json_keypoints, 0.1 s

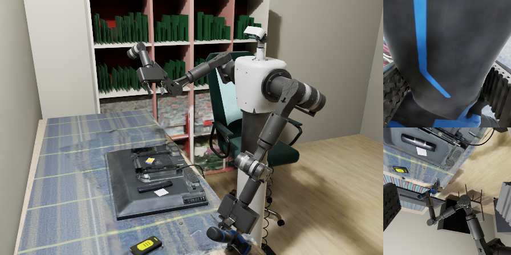R 558 -118 457, -13 60 -79, -92 -37 -13, 80. L 506 679 86, 42 -2 -91, 44 -87 23, 53. Camera 980 1619 903, -32 -88 -34, -94 34 0
{"right": {"points": [573.1, -190.0, 551.5, 603.9, -99.7, 463.3, 512.3, -136.4, 450.1]}, "left": {"points": [455.1, 681.7, 194.9, 522.1, 646.9, 94.7, 490.0, 710.8, 77.9]}}

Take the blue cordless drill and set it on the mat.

{"right": {"points": [573.2, -190.0, 551.6, 604.1, -99.6, 463.4, 512.1, -136.4, 450.1]}, "left": {"points": [453.0, 681.8, 204.5, 518.0, 663.7, 103.9, 504.6, 691.9, 95.4]}}
